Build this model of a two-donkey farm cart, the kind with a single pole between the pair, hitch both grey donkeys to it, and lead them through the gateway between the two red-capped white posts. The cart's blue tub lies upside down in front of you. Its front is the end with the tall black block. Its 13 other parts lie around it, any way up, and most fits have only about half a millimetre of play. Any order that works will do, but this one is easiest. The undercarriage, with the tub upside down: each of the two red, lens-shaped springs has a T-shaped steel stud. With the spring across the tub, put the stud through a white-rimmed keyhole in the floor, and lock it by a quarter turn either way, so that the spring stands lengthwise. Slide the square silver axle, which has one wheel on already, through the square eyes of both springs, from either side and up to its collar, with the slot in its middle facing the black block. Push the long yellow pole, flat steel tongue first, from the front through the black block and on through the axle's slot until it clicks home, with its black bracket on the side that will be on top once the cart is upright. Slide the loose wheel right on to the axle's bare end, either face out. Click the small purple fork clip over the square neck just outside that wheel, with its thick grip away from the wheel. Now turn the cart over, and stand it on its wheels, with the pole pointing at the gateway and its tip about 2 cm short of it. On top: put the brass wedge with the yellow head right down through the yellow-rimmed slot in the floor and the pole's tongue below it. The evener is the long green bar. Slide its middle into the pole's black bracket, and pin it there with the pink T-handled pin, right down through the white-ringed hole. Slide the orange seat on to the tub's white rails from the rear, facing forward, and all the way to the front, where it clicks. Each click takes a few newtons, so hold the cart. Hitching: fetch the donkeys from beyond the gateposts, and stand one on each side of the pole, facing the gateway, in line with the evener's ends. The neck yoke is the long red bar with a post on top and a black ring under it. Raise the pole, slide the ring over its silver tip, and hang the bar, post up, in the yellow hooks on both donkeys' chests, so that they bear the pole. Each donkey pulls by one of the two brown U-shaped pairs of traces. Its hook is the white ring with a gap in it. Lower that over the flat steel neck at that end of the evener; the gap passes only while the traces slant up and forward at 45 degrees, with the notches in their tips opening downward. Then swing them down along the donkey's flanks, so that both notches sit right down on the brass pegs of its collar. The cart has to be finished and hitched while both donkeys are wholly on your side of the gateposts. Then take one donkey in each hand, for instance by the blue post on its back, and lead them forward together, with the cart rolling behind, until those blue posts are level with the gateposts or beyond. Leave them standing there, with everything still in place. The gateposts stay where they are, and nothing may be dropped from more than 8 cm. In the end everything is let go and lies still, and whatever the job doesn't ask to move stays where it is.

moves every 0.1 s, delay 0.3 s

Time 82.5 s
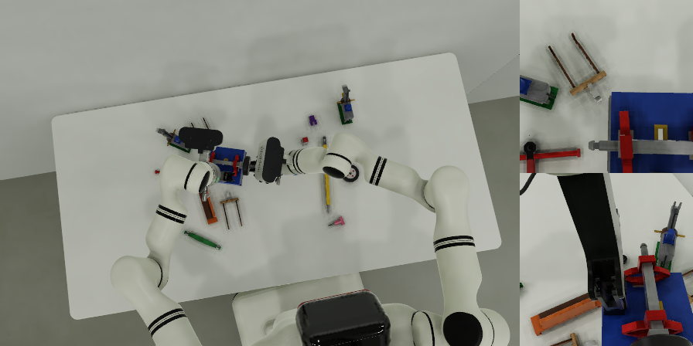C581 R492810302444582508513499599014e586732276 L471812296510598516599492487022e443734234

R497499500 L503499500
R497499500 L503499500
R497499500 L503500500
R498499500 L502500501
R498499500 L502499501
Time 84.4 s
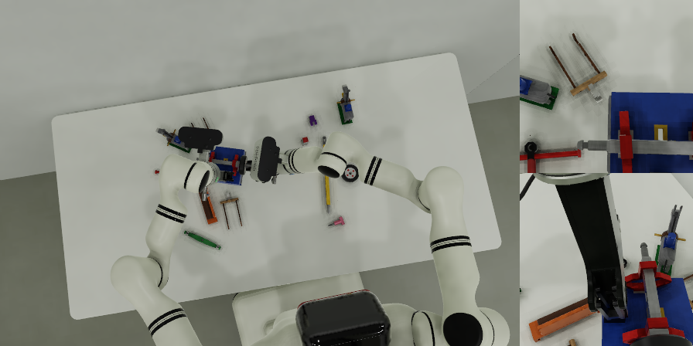C581 R489810302444582508513499599014e583732276 L471812296510598516599492487022e443734234

hold
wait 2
R505492498
R511484498
R514482500 L498501500
R516484501 L495502499
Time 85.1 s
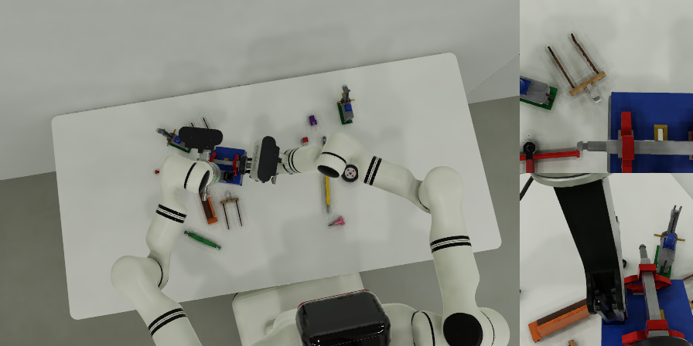C581 R489810302444582508513499599026e584732276 L471812296510598516599492487022e443734234

R525502495498508496496 L496498502499492498490
R533516491496515494500 L500494503499484495490
R537524488497516493500 L503492504499481494490
R535522491498517493500 L503493504499482494490
R535522490499517493500 L502494504499482493490
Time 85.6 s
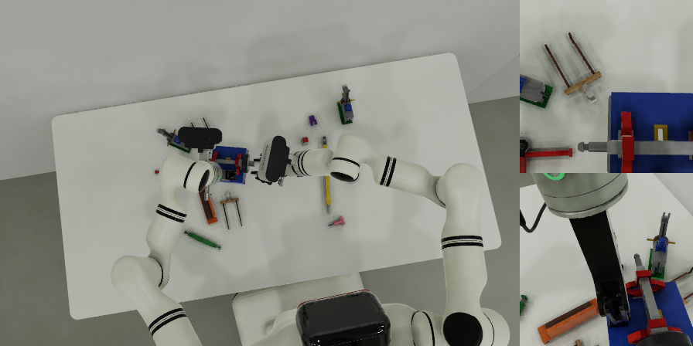C581 R495804299445583510521502598025e591727278 L473811297513598516599488494022e443734234

R536521490499518494500 L502494504498482493490
R537521490499518494500 L502494505498482493490
R537522491499518494500 L503493505498482493490
R535522489500518495500 L504494504498483493490
R535522489500518496500 L503494504497483493490
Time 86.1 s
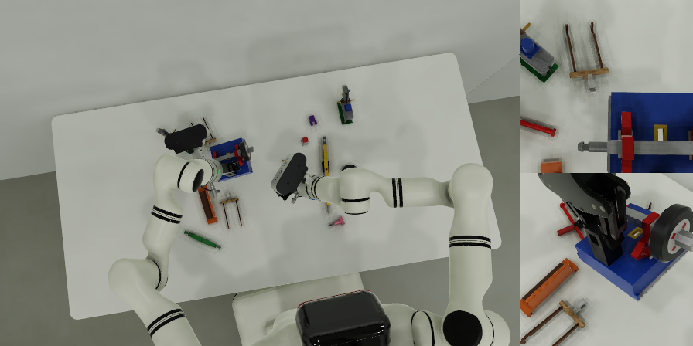C581 R510813292457587522553505585023e596728277 L476807299520596520593475527022e442735234

R535521488500518496500 L503494505497483492490
R536521489501519496500 L504494505497482492490
R534521488501519497500 L504494504496482492490
R534520489501519497500 L504494504496483492490
R535520489502519498500 L504494504496483492490
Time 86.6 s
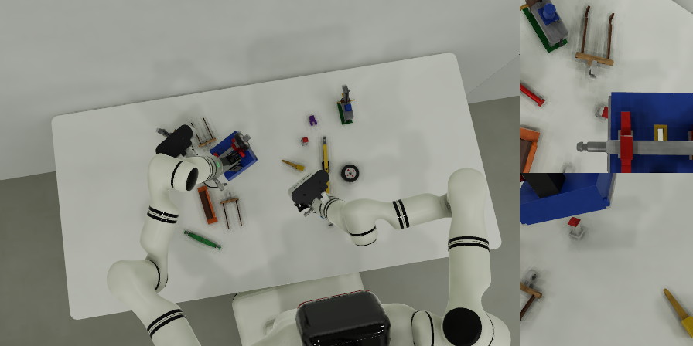C581 R525823286470590533578503562023e599737275 L479803302527594523575465556022e442735233

R534520488503519498500 L504494504496484492490
R534520488503518498500 L504495504496484492490
R530517489503516498500e507532477 L503495504496485492490
R523512493502512498500e508526479 L502497502497490495490
R520510493501511499500 L501498502497492496490e504504501
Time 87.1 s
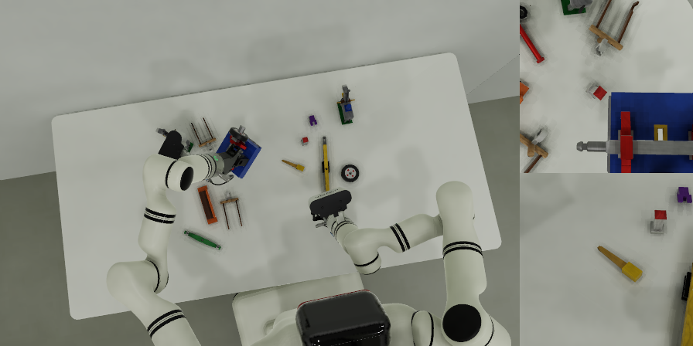C581 R539832281483589542594501535023e599749269 L482800304533591525551460576022e442736233

R519509496502510499500 L501498502497493496490
R518508496502508499500 L500500501497493497490
R516506498502507499500e507514484 L500499501498494498490
R514505499502505498500e507514483 L500499501499496498490
R513505498502505499500 L499500501499496499490
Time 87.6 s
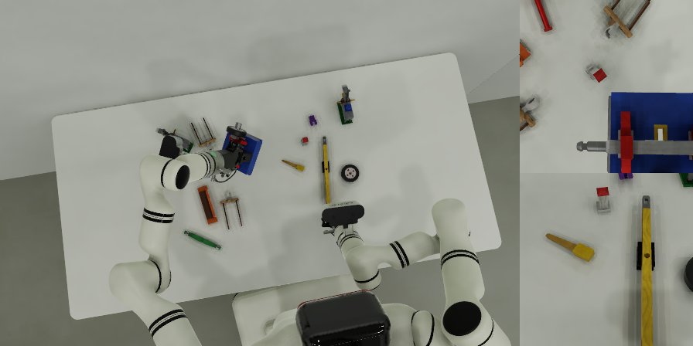C581 R548838276493588547599501513023e602761260 L484797306538588527529461587022e442737233

R511504499501504499500 L498501501499497499490
R509502500501502498500 L500499502498495497490
R507501502 L501497503496490495490
R506501502e504507490 L503495503496489494490
R506500502e505508489 L502497502498494497490
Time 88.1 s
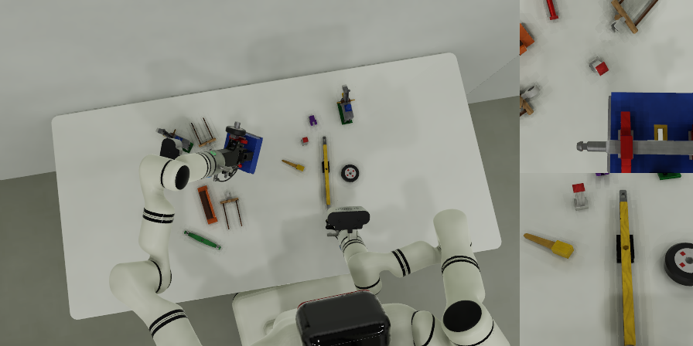C581 R552840274495587549600502507023e604766255 L485796307539588528523461589022e443738233

R507501501
R507500501 L498501500
R505500502 L498501500
R503500501 L498501500
L498501500
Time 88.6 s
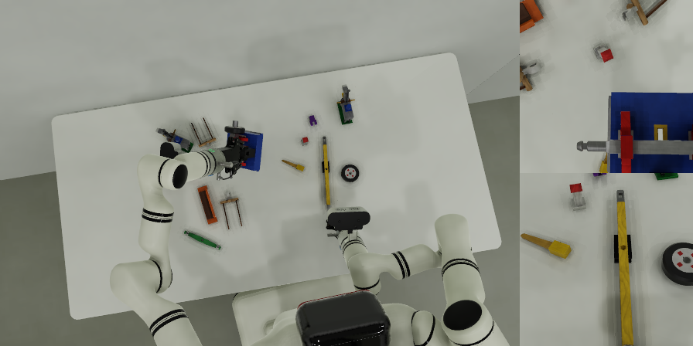C581 R552840274496587550600501506023e604768252 L486795308542586529509464593022e443738233

L498501500
hold
hold
hold
hold
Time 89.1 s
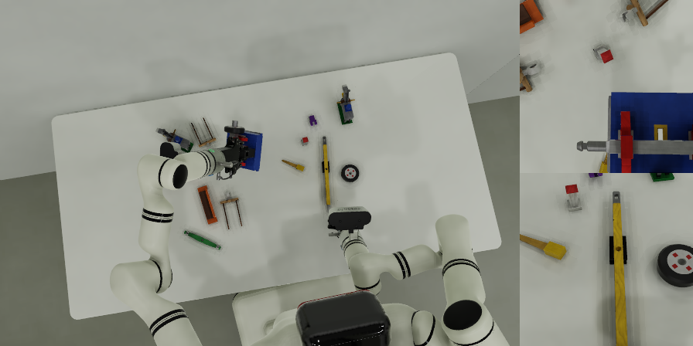C581 R553840275497587550600500506023e604768252 L486795308541586529509464593022e443738233

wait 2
R490500508
R482500515
R480499516
R489500508
R493503507
R493506508
R493505509
R495503506
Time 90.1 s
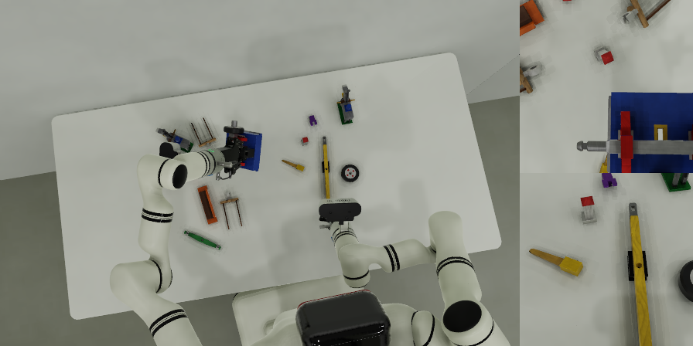C581 R548841280497587550600500505023e600767254 L486795308541586529509464593022e443738233

R497504504
R499506503
R500506504
R501506503
R501505503
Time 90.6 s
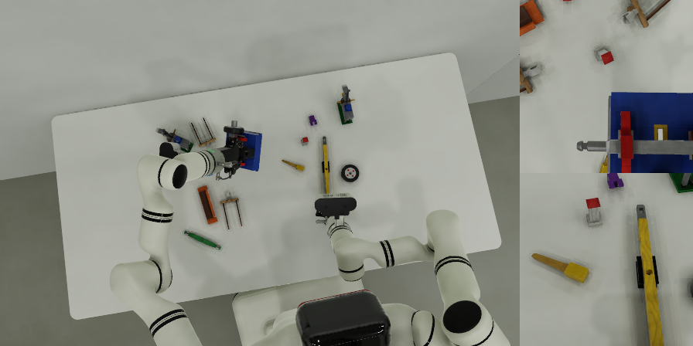C581 R545843283497587550600500505023e598767254 L486795308541586529509464593022e443738233

R501505503
R500503502500500500477
R500501501500500500477
R500500500500500500487
R500500500500500500491
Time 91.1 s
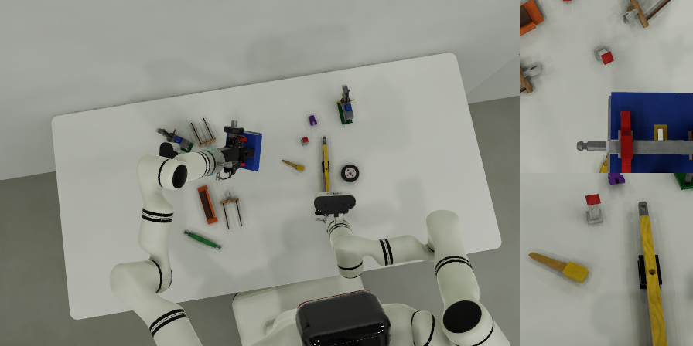C581 R545845285497587550600500506018e599767254 L486795308541586529509464593022e443738233

R500500500500500500491
R500500500500500500491
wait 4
R500489500 L515500503
R500477500499499499491 L529500507
R499474502 L536499508
R499471504500494496491 L521499505
R499466505499489493491 L507499501
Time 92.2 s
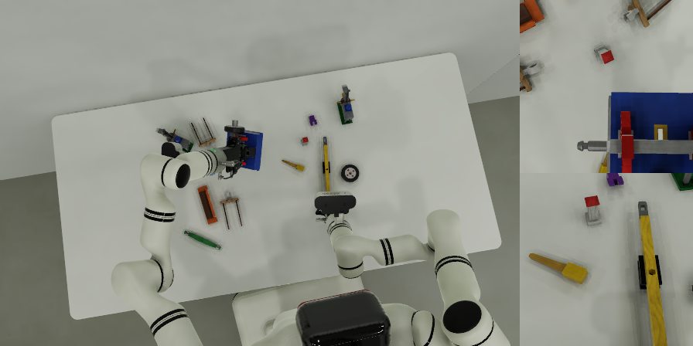C581 R546843284498587549600500506010e598766255 L488795309541587529508465593022e444738234

R498471506500490494491
R498471506500490494491
R499467504499487492491
R498472506499490494491
R498473505499490494491
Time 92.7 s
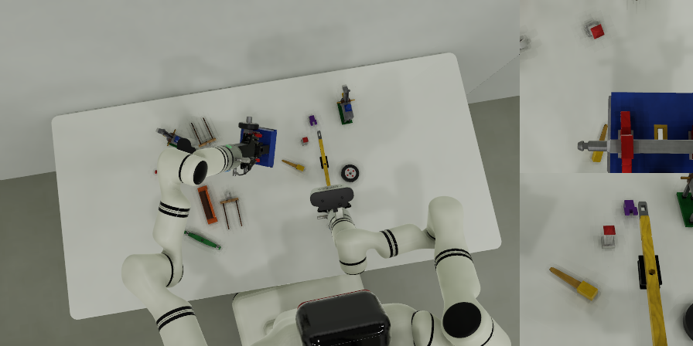C581 R545828286499588548598491519010e596760262 L495795310541586529509464593022e448738237

R499467505499488493491
R498472505500490495491e493471517
R499472506499490494491e494467517
R499467506499486492491
R498472506500490495491
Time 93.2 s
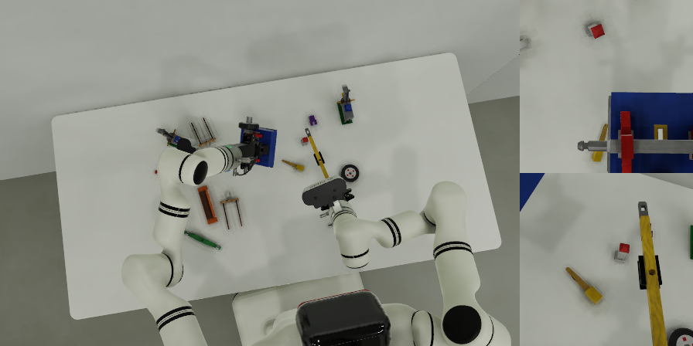C581 R545814287500589545590480539010e592749270 L495795310541586529509465593022e448738237

R499473505499490494491
R499467505498487492491e496459511
R498473506499491495491e498462509
R498476506499489495491
R499475505498485493491
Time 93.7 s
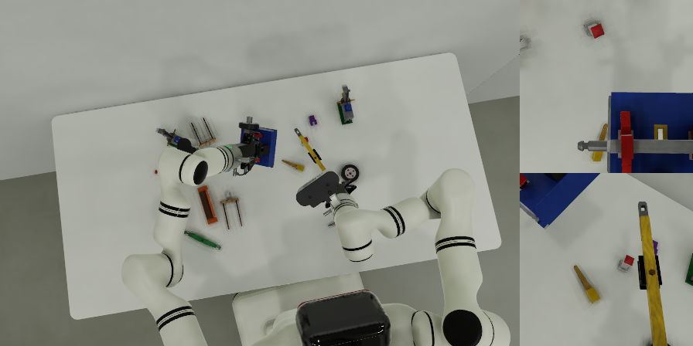C581 R544800289502591542577471558010e589736275 L495795310541586529509464593022e448738237

R497471507498485492491
R498472507498484492491e499465501
R498473507498484492491e501464500
R499473508498484492491
R498473507498484493491
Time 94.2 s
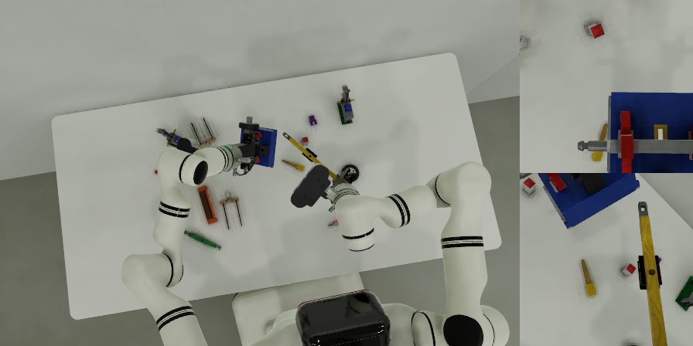C581 R544787291504592539555465576010e588720278 L495795310541586529509464593022e448738237

R498474506498485493491
R499484504499492496491
R498486503499493497491e500483497
R499486503498490495491e500481496
R498484505499492496491
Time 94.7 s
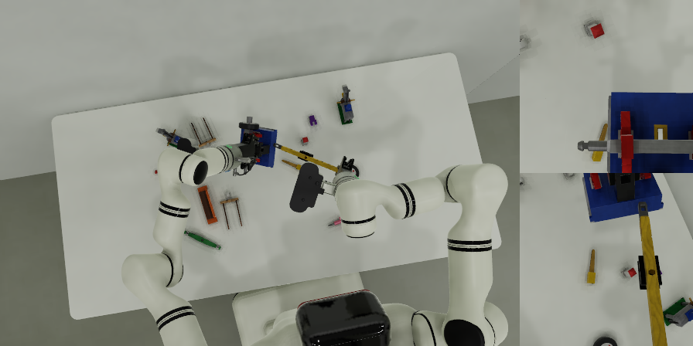C581 R543774294505593537526463589010e588707277 L495795310541586529509464593022e448738237

R499489503499494498491
R497495502499497499491
R494499503500499499491
R493501503500498499491
R493502502
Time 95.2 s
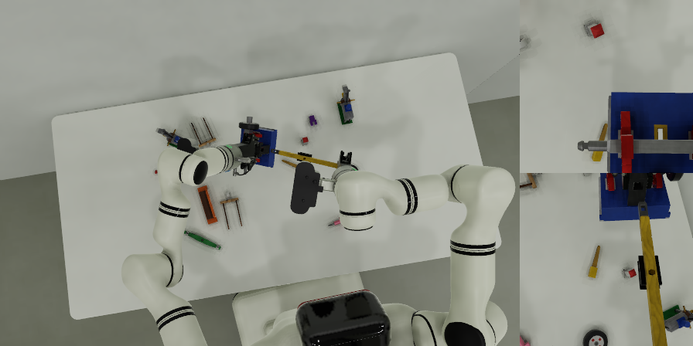C581 R542769296506593535511464593010e587701276 L495795310541586529509464593022e448738237

R493502503500499500491e495495498
R494501502e496494498
R497499502
hold
hold
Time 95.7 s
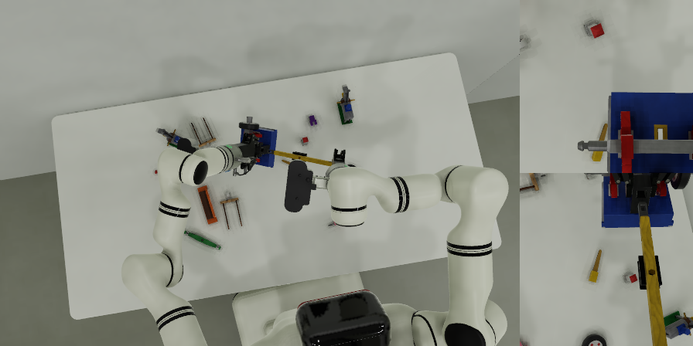C581 R539770297507593535509464593010e585701276 L495795310541586529509464593022e448738237

hold
R499501500
R498502500500499500491
R497502501
R496502501
R496502501
R496503501
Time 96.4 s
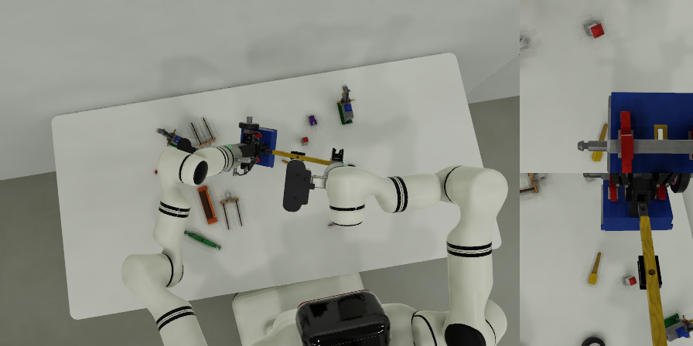C581 R539770297506593535508464593010e584700275 L495795310541586529509464593022e448738237

R496503501
R496502501
R497501500
hold
hold
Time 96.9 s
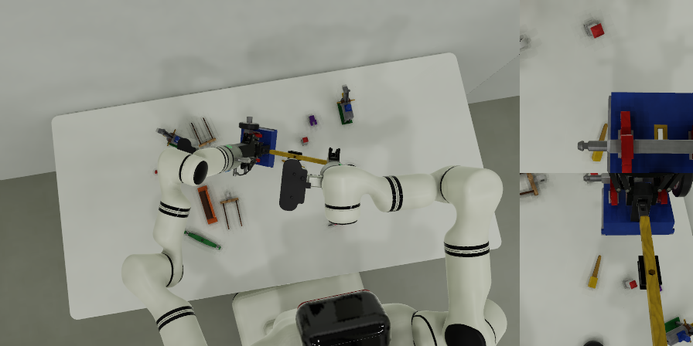C581 R537771298506593535508464593010e582701275 L495795310541586529509464593022e448738237

hold
R496502501
R492504502
R490505503
R491505503
R494503502
R496501501
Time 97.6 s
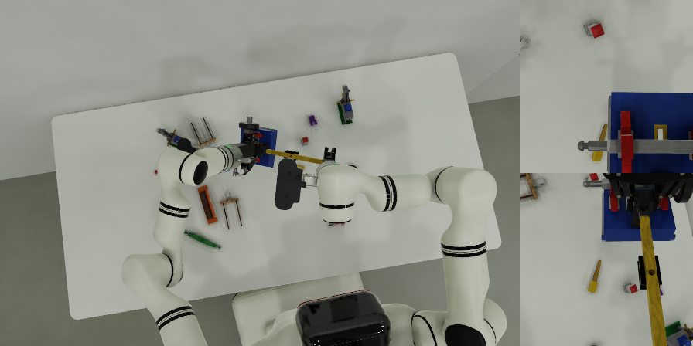C581 R535772298506593535508464593010e580702275 L495795310541586529509464593022e448738237

R496501501
R497502501
R498502501
hold
R500502500
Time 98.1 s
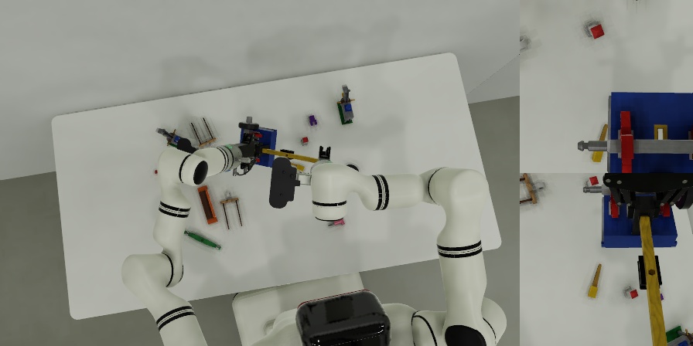C581 R532773299507593535508464593010e578702275 L495795310541586529509464593022e448738237

hold
R501502500
R501502501
R501502501
R501502501
R501503500
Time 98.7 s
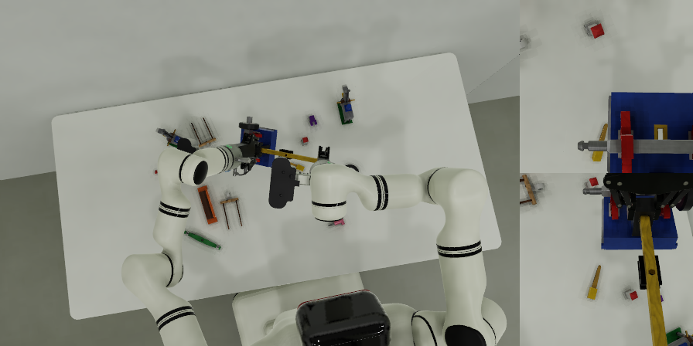C581 R532774299506593535508464593010e578703275 L495795310541586529509464593022e448738237

R498502501
R495501501
R496500500
R498499500
hold
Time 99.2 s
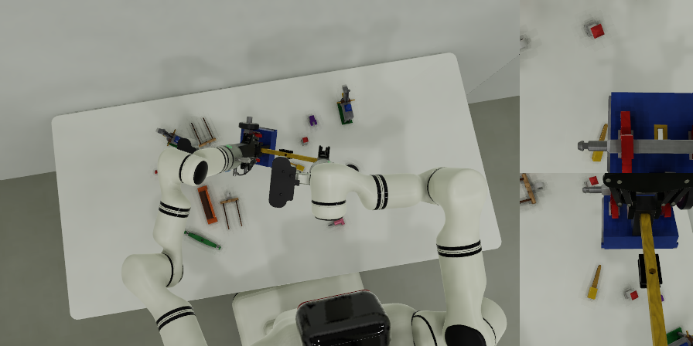C581 R532774300507593535508464593010e578703275 L495795310541586529509464593022e448738237

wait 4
R496502501
R494503502
R493504502
R494504502
R493505502
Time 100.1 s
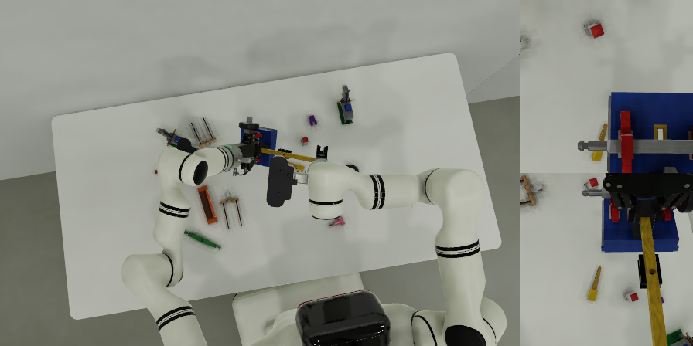C581 R531775300506593535508464593010e577703275 L495795310541586529509464593022e448738237

R493505502
R493505503
R493505503
R494504502
R495504502
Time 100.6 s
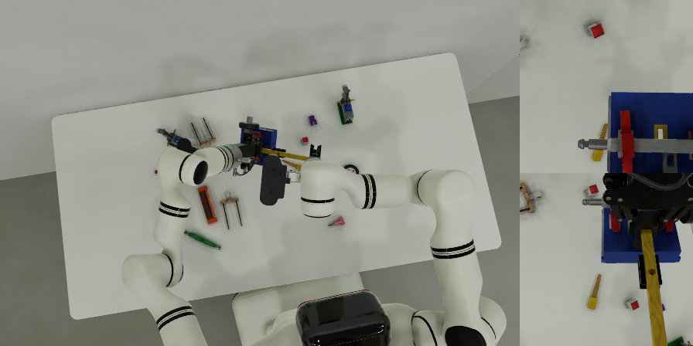C581 R527777301506593535508464593010e574704274 L495795310541586529509464593022e448738237

R495504502
R495504502
R495504502
R497502501
hold
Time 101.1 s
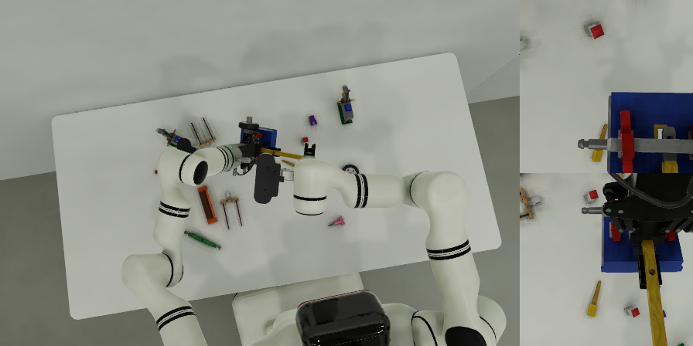C581 R525778302506593535508464593010e571705274 L495795310541586529509464593022e448738237

hold
hold
R499501500500501499514
R500501500500501499514
R501501500500500500511
R502501500 L498501501
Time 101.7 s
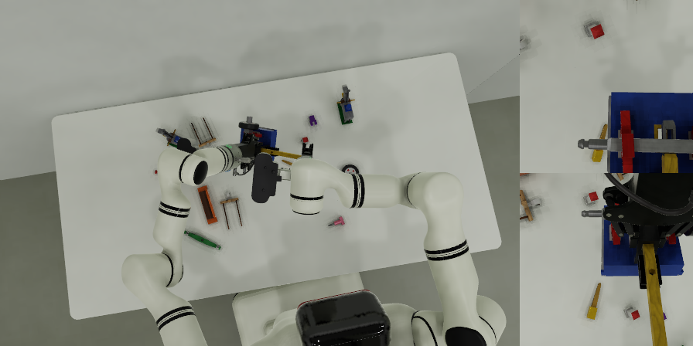C581 R523779302507593535508464593011e570706273 L495795310541586529509464593022e448738237

L498501501
hold
hold
R500490498
R500480496
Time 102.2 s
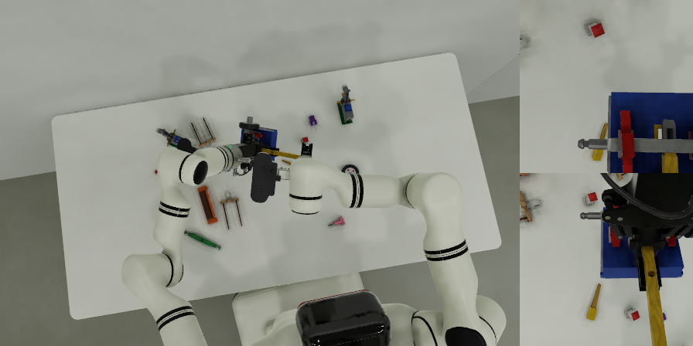C581 R523779302506593535508464593022e570706273 L496795310541586529509465593022e448738237

R498476496
R499478497
R512495500497498500538 L500500499498496498490
R526510503495496500538 L500501499496491496490
R534519504493496499526 L500502498495490495490
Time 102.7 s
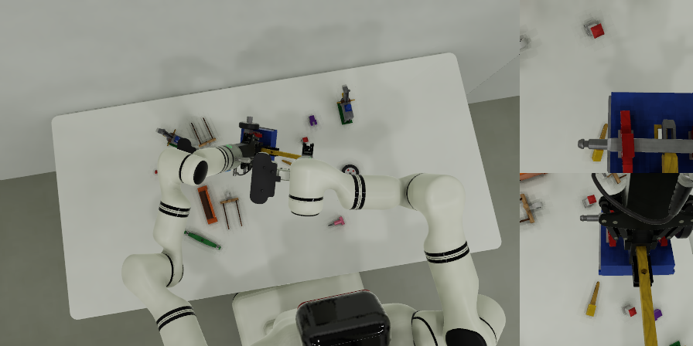C581 R523772301507593535508464593022e570703273 L495795310541586529509465593022e448738237

R520512502496498500508 L499502498497494497490
R520511502496498500500 L499502498497494496490
R526514503494496501500 L500502498496491495490
R534518505493497500500 L500502498495490494490
R521512503496498500500 L501501499498494497490
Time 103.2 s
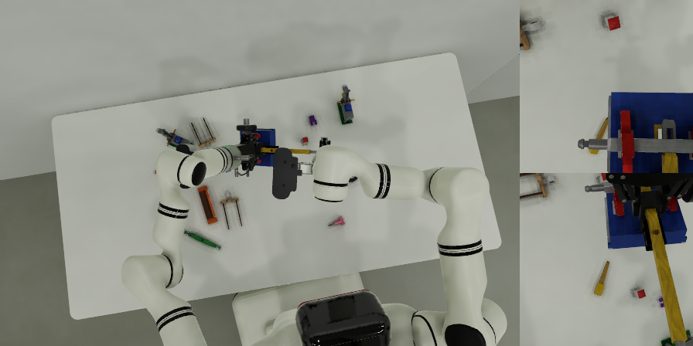C581 R534776302506596528502471596059e580704276 L495795310543586529495470595022e448739236

R518515502496498501500 L500502498497494497490
R521520502495497501500 L501503498496492495490
R529525503494498500500 L500503497495490494490
R517516501497498500500 L500502498497494496490
R514519501498499500500 L500501499497494497490
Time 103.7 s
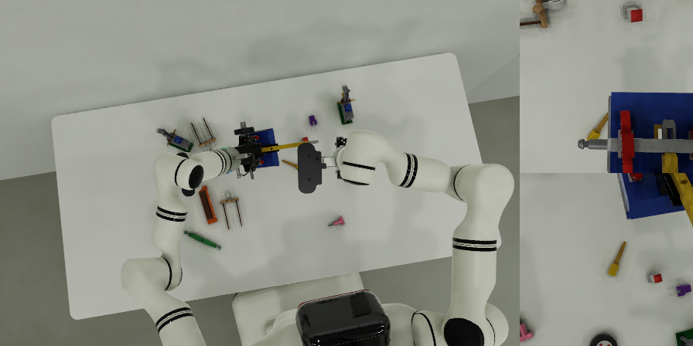C581 R545784303504598520495480598059e592709278 L496796310545584531479476595022e447741235

R514527502497498501500 L500501498495491495490
R520533502496498500500 L500502498495490494490
R512521500 L500502498497494497490
R510521500498499500500 L501502498497495497490
R512528501497498501500 L501502498495492495490
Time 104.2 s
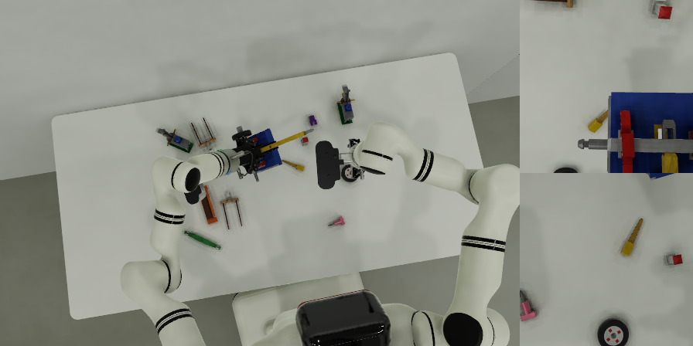C581 R555795305503599514491486599059e601715277 L496797309547582531463486592022e447743233

R518534501496499500500 L500503497494490494490
R511521501 L500502498496494496490
R510521500498499500500 L500501498497494496490
R513528501497497501500 L501501498495492495490
R519535500496498500500 L501503498494491495490
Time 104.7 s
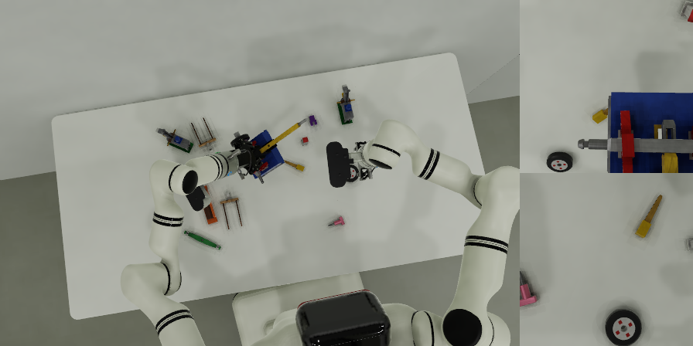C581 R561808305503599510488491599059e606722276 L496798308549581532451496587022e446745232

R511521500 L500502498496494497490
R510521500498500501500 L500502498497494496490
R512528502498498501500 L500502498495492495490
R518534500496499500500 L500503497494491494490
R510521499 L500501498497495496490
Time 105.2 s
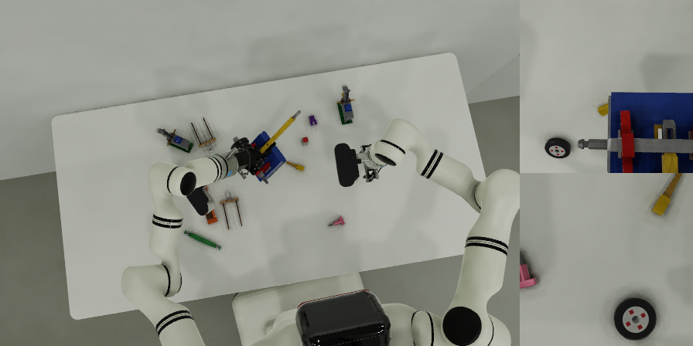C581 R567820306502600506485495599059e609729275 L496798308551580532440506580022e446746231

R509519500498500501500 L500502498497495497490
R509521501498498501500 L501501499496494496490
R512522499 L501501498496494496490
R508518499498499500500 L500501498497495497490
R507515500 L501501498497496497490
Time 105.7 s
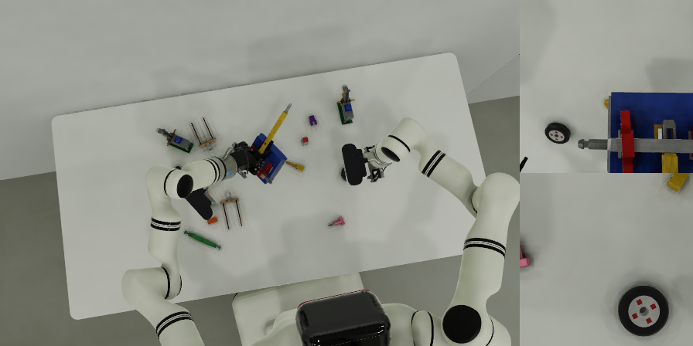C581 R572831307500600502482498598059e610734273 L496799307552578533432515572022e446748230

R504511500 L500501499498497498490
R502506499 L500502498495493495490
R501502499 L500502498492488492490
L501503497490486491490
L502503496490486491490
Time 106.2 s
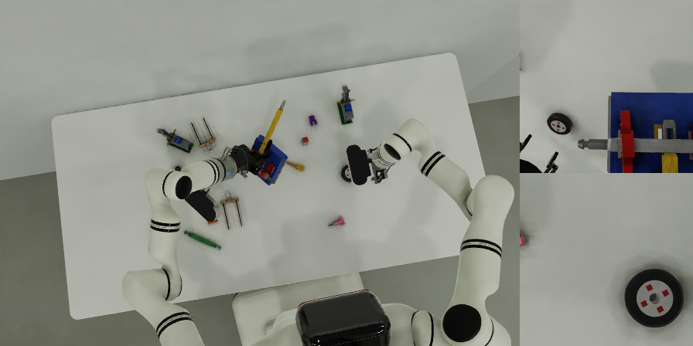C581 R576839307501600500480501598059e609739272 L496799307554577533427524564022e446749229

L502503496491487491490
L500504497491487491490
L500503497490487491490
L501503497490487491490
L502503496490487491490e506510495
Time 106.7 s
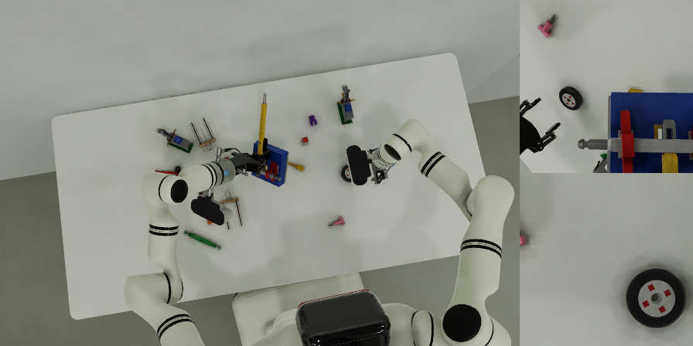C581 R576839307501600499480501598059e610739272 L497800306557574535419544539022e446753226

L502503496490487490490e506510495
L502504495489488490490
L501504496489488491490
L501502497494493495490
L501501498498498498490
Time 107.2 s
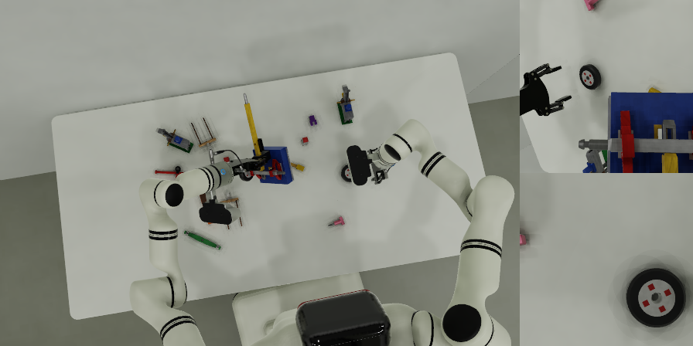C581 R576839307501600499480501598059e610739272 L497802305561571536422562510022e448756224

hold
hold
hold
hold
R485501498
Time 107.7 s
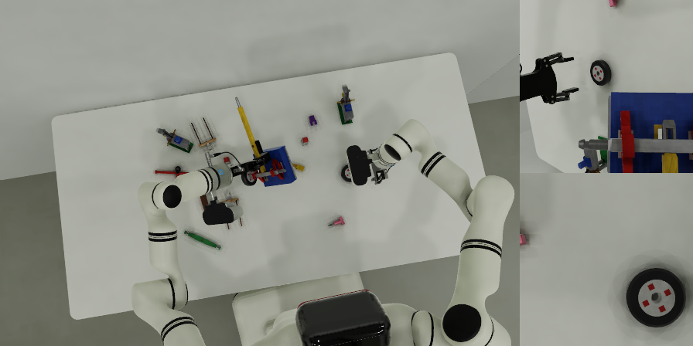C581 R576839307501600499480501598059e609739272 L497803304562569536426567498022e448757223

R472503495
R470502495
R478504496
R482505497
R482505497
R486504499
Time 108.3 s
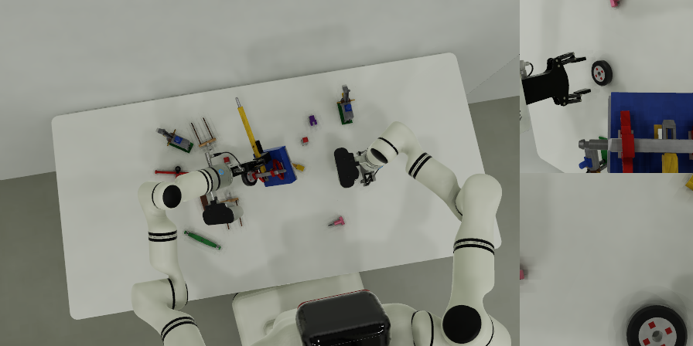C581 R568841306501600500481501598059e604740273 L497802304562569536426567498022e448757223

R492506499
R497507499
R499507499
R500508499
R500506499
